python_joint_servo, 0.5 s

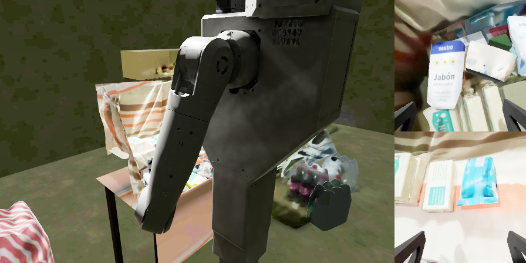R joints -28 -43 43 89 -82 -31 -30, 701 -238 118, 68 17 -71, 3 -98 -21, 87. L joints 3 23 -43 -102 38 40 -34, 502 17 16, 68 -17 -72, -33 -94 -8, 89. Torso joints -60. Base. Head 0 54. Camera -454 701 644, 66 -67 -34, -71 -71 0
right.servo_j([-0.483, -0.747, 0.747, 1.546, -1.430, -0.546, -0.523])
right.gripper.move(0.087)
left.servo_j([0.050, 0.402, -0.754, -1.772, 0.656, 0.704, -0.590])
left.gripper.move(0.089)
torso.move(-0.060)
base.move(0.000, 0.000, 0.000)
head.move(0.000, 0.947)

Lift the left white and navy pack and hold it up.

right.gripper.move(0.088)
left.servo_j([0.087, 0.427, -0.782, -1.749, 0.672, 0.721, -0.606])
